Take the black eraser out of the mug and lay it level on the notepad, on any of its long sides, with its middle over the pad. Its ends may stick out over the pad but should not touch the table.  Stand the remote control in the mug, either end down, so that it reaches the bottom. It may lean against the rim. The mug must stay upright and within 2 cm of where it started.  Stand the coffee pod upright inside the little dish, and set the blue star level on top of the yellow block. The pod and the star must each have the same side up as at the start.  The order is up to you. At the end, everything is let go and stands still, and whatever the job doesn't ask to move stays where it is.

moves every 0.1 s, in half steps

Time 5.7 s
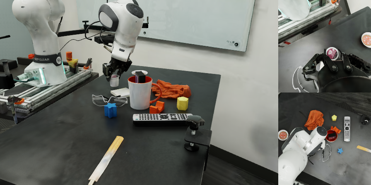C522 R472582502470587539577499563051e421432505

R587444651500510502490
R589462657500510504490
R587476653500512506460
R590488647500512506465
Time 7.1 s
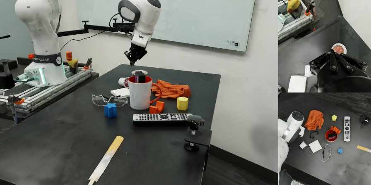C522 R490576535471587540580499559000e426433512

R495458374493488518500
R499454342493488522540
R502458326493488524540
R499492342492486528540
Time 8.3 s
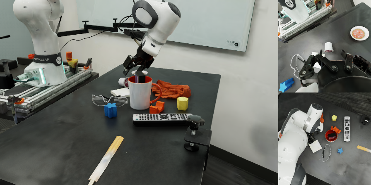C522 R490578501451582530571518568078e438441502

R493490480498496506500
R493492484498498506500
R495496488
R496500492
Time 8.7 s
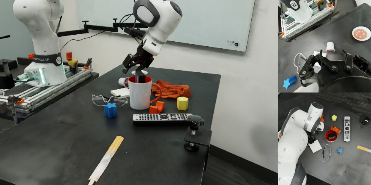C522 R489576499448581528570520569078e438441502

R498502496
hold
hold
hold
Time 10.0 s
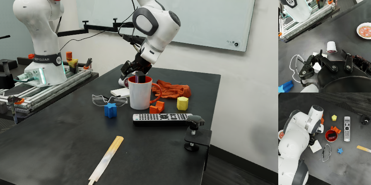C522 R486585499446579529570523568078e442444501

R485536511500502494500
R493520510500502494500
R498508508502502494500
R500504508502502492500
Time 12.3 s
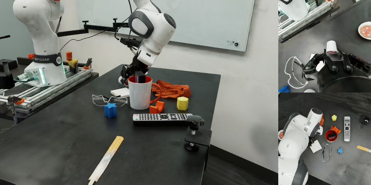C522 R486587501451582529572520567051e439442502

R514422543460498462490
R516420563447496449490
R514426577441494443490
R511442583439492438490
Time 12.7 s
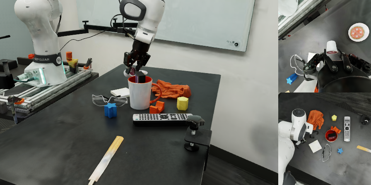C522 R492578510472596507575518564051e424433511

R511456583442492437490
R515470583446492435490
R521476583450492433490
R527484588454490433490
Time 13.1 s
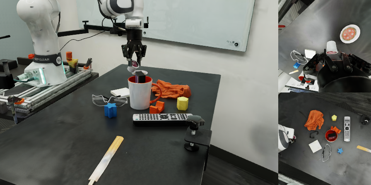C522 R495574522503597476576513564048e412428518

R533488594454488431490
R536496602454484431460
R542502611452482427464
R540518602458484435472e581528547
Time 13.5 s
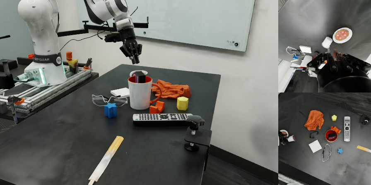C522 R497573533533584456574507567016e412428522

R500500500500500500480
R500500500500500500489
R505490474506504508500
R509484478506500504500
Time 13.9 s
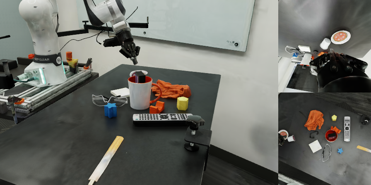C522 R497574534537579452574506567000e415429523

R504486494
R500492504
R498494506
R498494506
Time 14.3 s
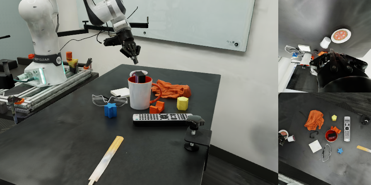C522 R497574534537580453574506568000e414429523

R500494502
R500496500
hold
hold
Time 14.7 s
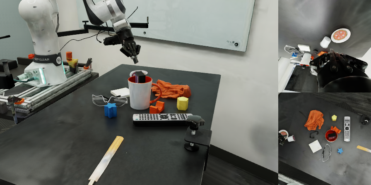C522 R497573534537581454573506568000e412429523

hold
hold
hold
hold
hold
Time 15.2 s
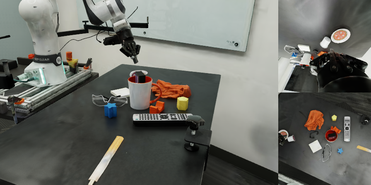C522 R497573534537581454573506568000e412429523

hold
hold
R498488496506504506540
R496476492511506513540
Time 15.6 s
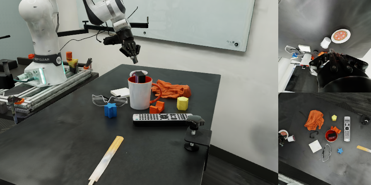C522 R496573534535582455574506567007e411428522

R503462482529510526540
R510452473542512534540
R516460465554514539540
R518472461560516539540
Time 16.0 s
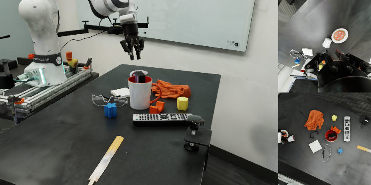C522 R496568532514595472578507562041e406427520

R516492463564516542539
R516510467566518542531
R512526471566518544522
R509538475565518546514
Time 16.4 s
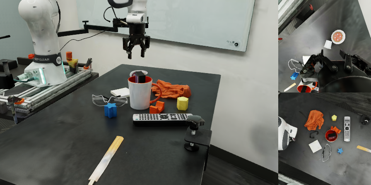C522 R496567526494600507584501555074e408428516

R509548476568518544505
R511552479570518544500
R513554479572520542500
R515556479572520540500
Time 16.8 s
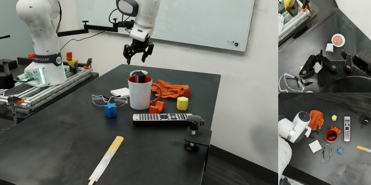C522 R496572523479588542589499545076e423432511

R517556483570518536500
R517554485566518534500
R513546491553514527500
R508538494541510522500
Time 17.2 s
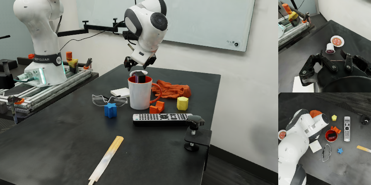C522 R496578520475568568593498536076e438441502

R506524500527504516500
R506512504517502511500
R506502506510500509500
R502498506508500508500
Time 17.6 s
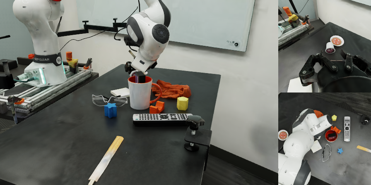C522 R497580520474563573594498535076e443446498

R500498506506500508500
R498500506506500508500
R498502504504500508500
R500504500502500506500
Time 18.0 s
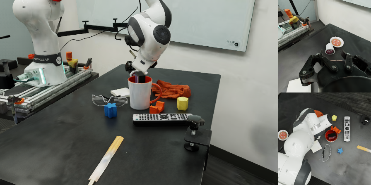C522 R497580521473561575594499535076e443446498

R500504498
R498502496
R496500496
R496500498
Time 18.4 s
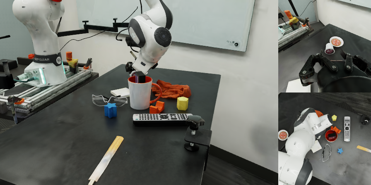C522 R497580521473560575594500534076e444447497

R496500498
R496498498
hold
hold
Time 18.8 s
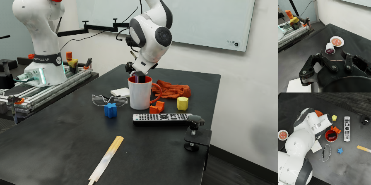C522 R497580520472560575594500535076e444447497

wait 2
R497510510500504500500
R495522522498506500500
R490536531498508498500
R488552539496510498500
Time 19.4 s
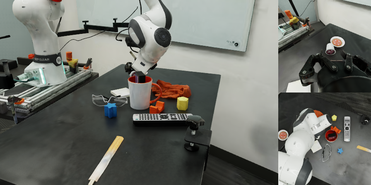C522 R496582522472560575594501535076e445447497

R488552535498510498500
R490550527498508498500
R495536516498506496500
R501526510498506494500
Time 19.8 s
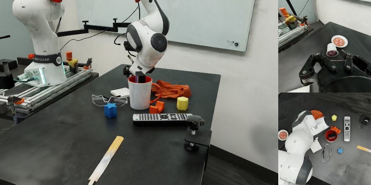C522 R494587525472560575594503533076e446449497

R504518508500506494500
R504514508500504494500
R502514508500504494500
R502514508500504494500
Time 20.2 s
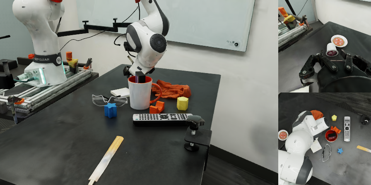C522 R495587526474560575595502531076e446449497

R500512506500502494460
R500510504498500496460
R500506504498500498460
R502502502498500500460
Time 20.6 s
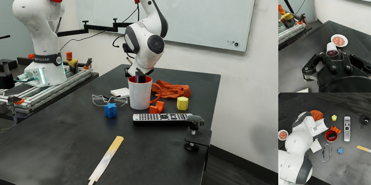C522 R494589526476561575595500531053e446449498

R502500500500500500460
R500498498500500500460
R500498498500500500460
R500498498500500500460
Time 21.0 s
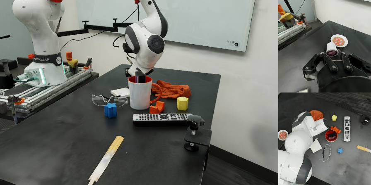C522 R495589526476561575595500531051e446449498

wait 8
R500492496494498498490
R500486496488496497490
R500472496478492493490
R496460498469488490490
R490452499457486487490
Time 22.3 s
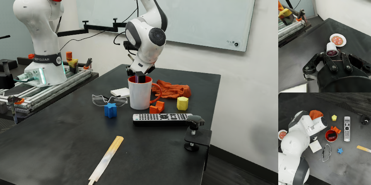C522 R497587526476569569594498534051e443445501

R488446501451486485490
R486452507447484483490
R485460509447484481490
R487472515447486479490
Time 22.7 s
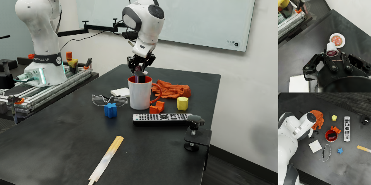C522 R498581527479585548591498542051e433437510

R491480520447486479490
R495486526449486477490
R498488528451486475490
R502488530451486473490
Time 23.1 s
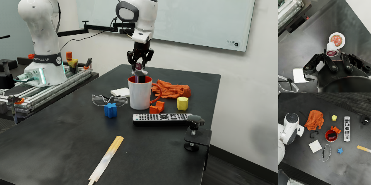C522 R499580531487597523587500550051e425432516

R504488532453486473490
R506488534454486471490
R508490537456486469490
R508492537458486468490
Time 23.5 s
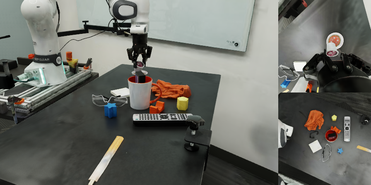C522 R501579536501600497582501558051e421431520

R506492536460486468490
R504494530462486466490
R506496528462486466490
R505502522468488468490
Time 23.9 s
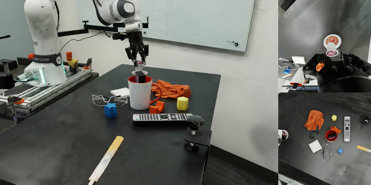C522 R502579541518596477576500565051e420431522

R503508518470490470490
R504516508475492479490
R504520502481494483490
R508518498487496489490
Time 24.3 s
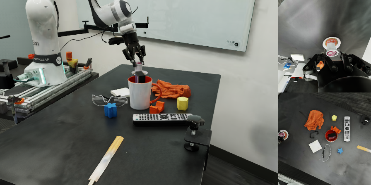C522 R500580543530590469573500568051e421431525

R510520497490498491490
R514520497494500496490
R514516499494500496490
R516514499
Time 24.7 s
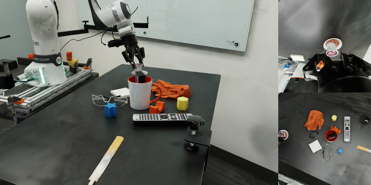C522 R500583543531589467573500568051e422432526

R516512501
R516510501
R516508501
R516506501
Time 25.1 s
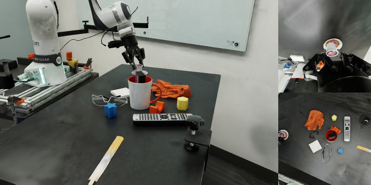C522 R500583543531589467573500568051e423433526

R514504501
R514504501
R512504503
R508504502
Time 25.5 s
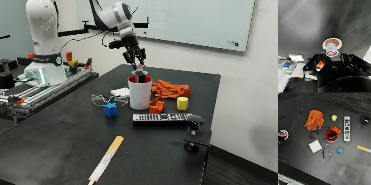C522 R501584543532588466573500568051e424433527

R504504502
hold
hold
hold
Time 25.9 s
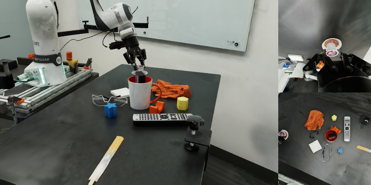C522 R502584543532588465573500568051e425434527

hold
hold
hold
hold
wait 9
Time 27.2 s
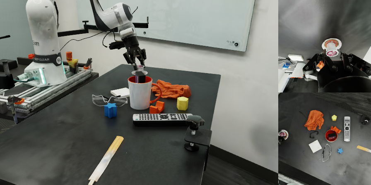C522 R502584543532588465573500568051e425434527

hold
R498496500502500500534
R498496500502500500534
R498496500500500500534
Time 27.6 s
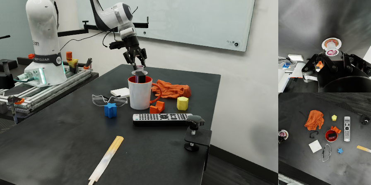C522 R502584543533588465573500568062e425433527

R496498502500500500527
R494482496504500504519
R495466490508502508510
R496446458519508519500
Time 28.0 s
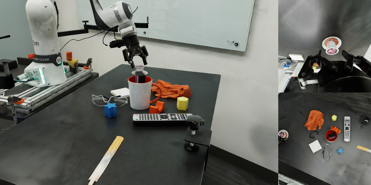C522 R502582542530589466574500567085e423432525

R498432430531512526500
R498442438527508520500
R497446416533508520500
R490454403539512524500
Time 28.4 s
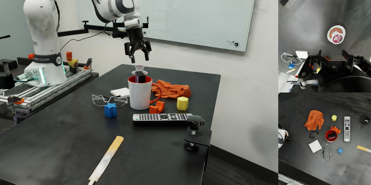C522 R502573531516596476579502561085e414429519

R491458385546514531463
R496456366550516531463
R494456355552516531465
R500458356552516529475
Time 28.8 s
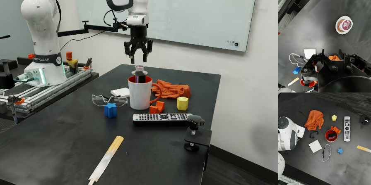C522 R499567510499600500585501552060e409428513

R506460362553516527484
R512466366553516527493
R518472365553516527500
R524482361553516527500
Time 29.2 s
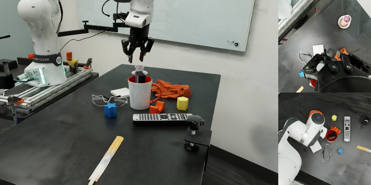C522 R496559489487595528590499543048e413429507

R528488355553516525500
R531492352555516525500
R535494348555516523500
R537496344555516523500
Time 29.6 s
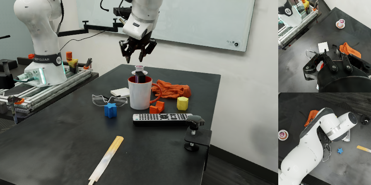C522 R495554468482582555594499533048e428437497

R541502352551514519500
R544506362547512517500
R546514392535508514500
R551518419527504510500
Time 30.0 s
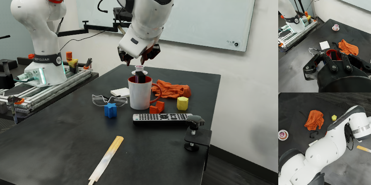C522 R497551450482566573597499524048e441452481

R545522452516498507500
R539518476508496504500
R533516490504496504500
R526510495
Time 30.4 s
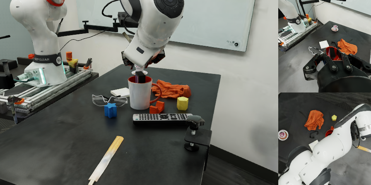C522 R500552446480562576597499525048e445460475

R522510495
R518512495
R514512495
R510510495
